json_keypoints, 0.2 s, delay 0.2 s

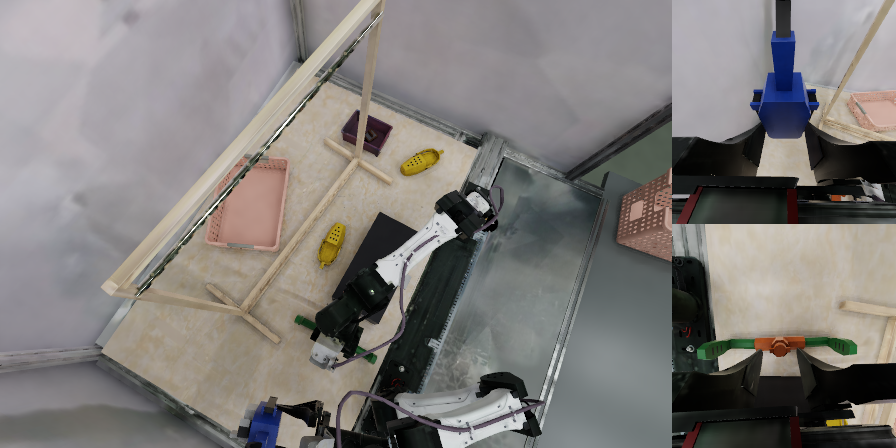R 200 223 84, -1 65 -76, 100 1 0, 57. L 220 410 305, 95 30 -3, 30 -95 0, 62. Camera 206 209 1007, 14 -27 -95, -89 -46 0
{"right": {"points": [201.4, 144.8, 174.4, 161.5, 222.8, 83.8, 238.1, 223.9, 83.5]}, "left": {"points": [105.5, 373.7, 308.6, 232.2, 370.4, 304.8, 207.7, 448.7, 304.9]}}

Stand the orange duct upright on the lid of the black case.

{"right": {"points": [199.4, 147.2, 162.3, 159.5, 225.8, 72.5, 235.4, 228.0, 72.8]}, "left": {"points": [105.5, 373.7, 308.5, 226.2, 389.6, 304.6, 213.8, 429.2, 304.7]}}
